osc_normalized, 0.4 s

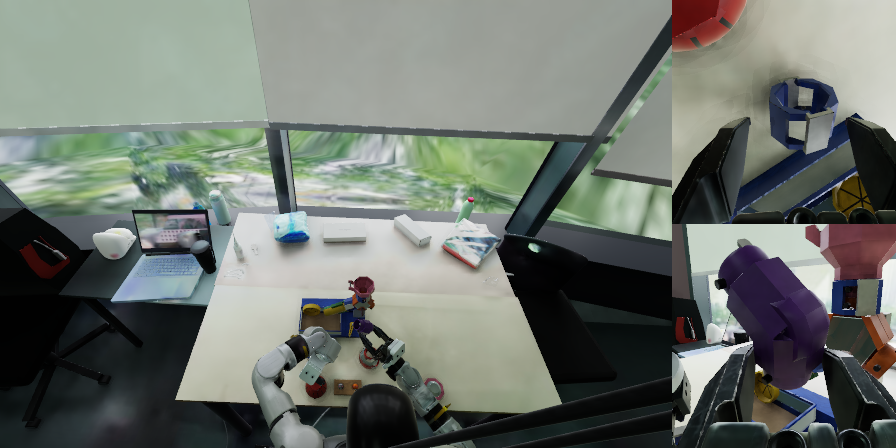R 323 -2 172, 67 69 26, 72 -69 0, 36. L 296 154 44, 26 29 -92, 36 85 38, 54. Camera -73 66 1016, 70 4 -71, 6 -100 0

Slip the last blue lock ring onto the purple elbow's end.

[0.000, 0.000, 0.000, 0.000, 0.000, 0.000, 1.00, 0.017, 0.023, -0.072, 0.000, 0.000, 0.000, -0.34]
